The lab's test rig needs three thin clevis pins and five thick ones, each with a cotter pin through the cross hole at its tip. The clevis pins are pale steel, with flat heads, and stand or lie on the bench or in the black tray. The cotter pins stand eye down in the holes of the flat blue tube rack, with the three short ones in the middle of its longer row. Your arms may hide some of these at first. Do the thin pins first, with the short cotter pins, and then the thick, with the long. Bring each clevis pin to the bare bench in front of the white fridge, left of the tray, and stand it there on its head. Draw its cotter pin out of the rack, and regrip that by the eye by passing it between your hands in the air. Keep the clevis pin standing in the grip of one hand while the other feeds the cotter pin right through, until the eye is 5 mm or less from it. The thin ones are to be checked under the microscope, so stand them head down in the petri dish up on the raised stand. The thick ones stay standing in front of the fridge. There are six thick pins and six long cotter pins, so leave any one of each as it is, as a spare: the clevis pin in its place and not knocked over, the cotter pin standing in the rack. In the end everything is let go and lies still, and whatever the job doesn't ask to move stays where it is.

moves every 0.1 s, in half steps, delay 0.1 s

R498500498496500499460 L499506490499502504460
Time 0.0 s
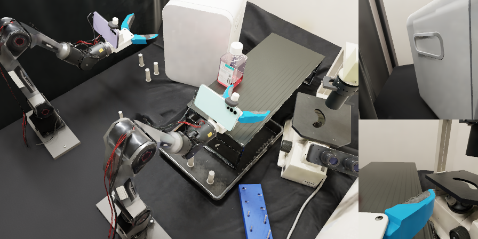C552 R564671405578503563563504422141 L470664505573496568568517428142

R497500494490500497460 L495512480495502509460
R494498489481500497460 L493520463492506517460
R494492485475500494460 L490524447491508522460
R493490479468500490460 L490530431490512528460
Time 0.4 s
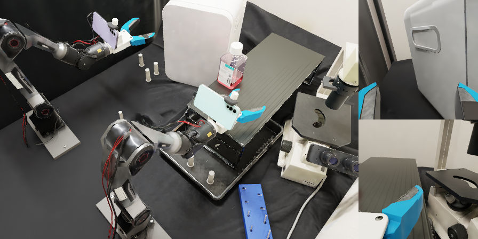C552 R563673404577509563563497422079 L468667501574505567565518426077

R495488477464500489460 L489538421488514530460
R497486480472500490460 L491532435490512526472
R499482480472500490467 L488534433492512525487
R499480478470498488483 L485536427490514528500
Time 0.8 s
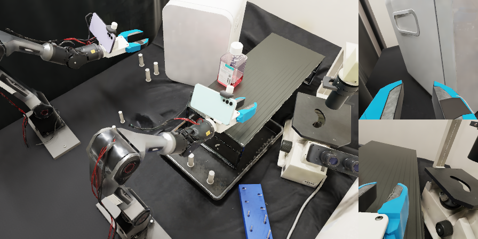C552 R561674401577517562564481425021 L467672490577520561557522421034

R501480478472498490494 L484532430492514525500
R499482478470496488500 L481536428490516528500
R497484476468496488500 L481536424490518528500
R497482478470496488500 L481530428492516525500
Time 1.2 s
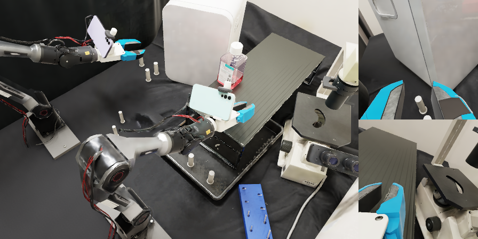C552 R560674397576525560565466431015 L463679478577536553546525415034

R497482478468494488500 L481526426492518525500
R499482476468494488500 L479522424492518525500
R499484476470494490500 L482518430491518523500
R497484476470492488500 L478520428491518523500
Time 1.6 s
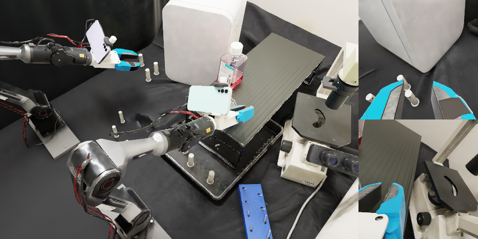C552 R559674393575533558566451442015 L460684466575550543534526410034

R496486474468492488500 L473522425491520523500
R497484476470492490500 L474518429491520522500
R497484476470490488500 L471518427489520522500
R496486474468490488500 L469518424489520522500
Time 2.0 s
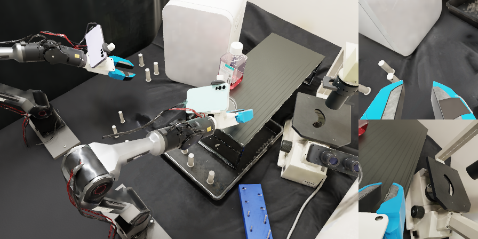C552 R558674389573540556567441454015 L455689455571563532521524405034

R498486474468490488500 L466518422489520522500
R498486472468488488500 L462520421489520522500
R498486472466486487500 L459522423487522524500
R498488472468486488500 L459520429489520522500
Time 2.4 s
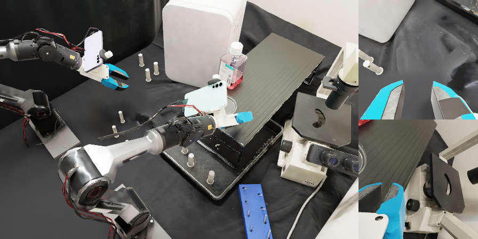C552 R557674385571547553567432470015 L449693443565573520508519402034

R496488470466486489500 L461524427486522526500
R495490466464484489500 L463528425484522529500
R498488474472488490500 L473522441489518522500
R497490468468484488500 L476528449487516524500
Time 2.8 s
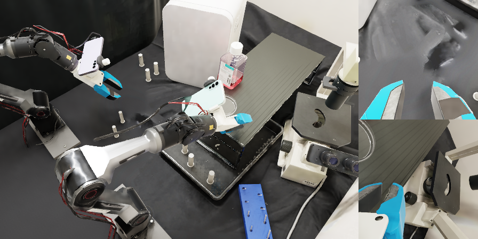C552 R556675380568554549566426489015 L443697432556582508495513401034

R497492464464484489500 L479534451486516528500
R498492456456480488500 L484536456486516530500
R496496456456478488500 L486536462488514528500
R497498450454476489500 L492534473491510523500
